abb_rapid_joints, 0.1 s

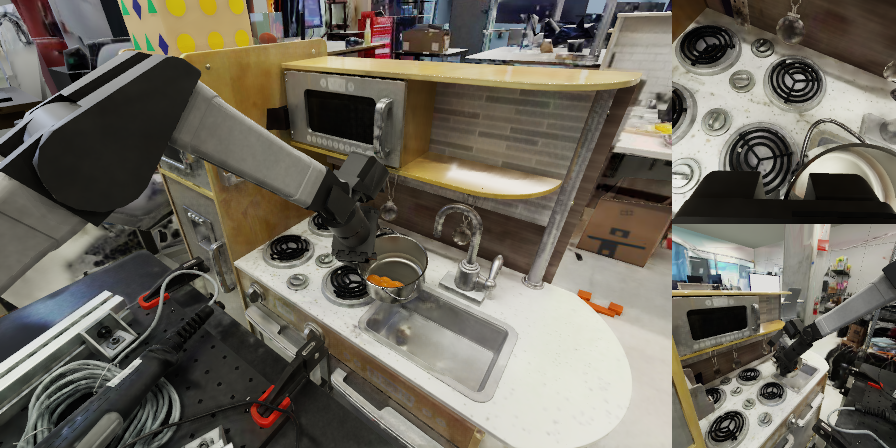R joints -4 151 110 -11 -13 -24, 591 -17 160, 61 19 -77, 39 -92 8, 8. Camera 202 -311 575, 62 57 -54, 66 -75 -4
MoveAbsJ [-3.7,151.3,109.5,-10.8,-12.9,-24.0], vmax, fine, tool0;
g_MoveTo 7.7;

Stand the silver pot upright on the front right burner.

MoveAbsJ [-1.1,152.0,118.0,-20.3,-10.4,-19.1], vmax, fine, tool0;
g_MoveTo 0.0;
